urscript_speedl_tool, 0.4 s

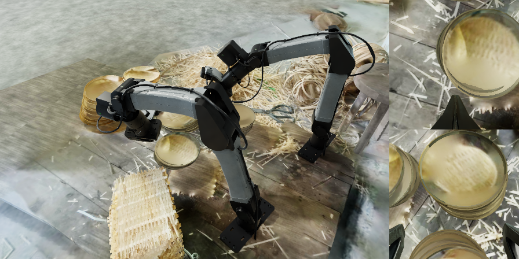R 57 624 842, -65 76 2, 2 0 100, 98. L -143 627 622, 16 90 39, 97 -8 -23, 0. Camera 792, 0 69 73, 100 0 0

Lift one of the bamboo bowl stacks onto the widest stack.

speedl(in_tool([-0.005, -0.119, 0.086, 0.20, 0.08, -0.24]), a=5) # right
rq_move(0) # right
speedl(in_tool([-0.034, -0.031, 0.061, -0.18, 0.18, 0.32]), a=5) # left
rq_move(255) # left
